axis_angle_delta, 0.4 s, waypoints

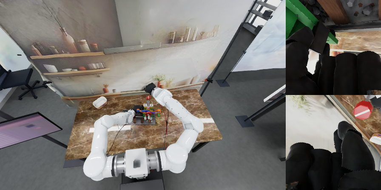R 510 -137 485, 16 29 -94, -97 -14 -21, 0, tips 23 -139 197, 22 -144 178, -24 -127 100, -12 -128 91, 9 -120 81. L 564 -75 101, -7 -71 -70, 99 -10 0, 26, tips -23 125 203, -13 155 194, -28 125 101, -16 123 93, 2 118 87. Camera -116 -40 1262, 62 -4 -79, -9 -100 -2

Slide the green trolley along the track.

right position: 0.0 0.0 0.0; thumb: 0.0 0.0 0.0; index: 0.0 0.0 0.0
left position: -0.2 -1.3 -0.3; rotation: 0.96 0.22 0.15 0.4; gripper: 0.0; thumb: 0.0 0.1 0.0; index: 0.0 0.0 0.0; middle: 0.0 0.0 0.0
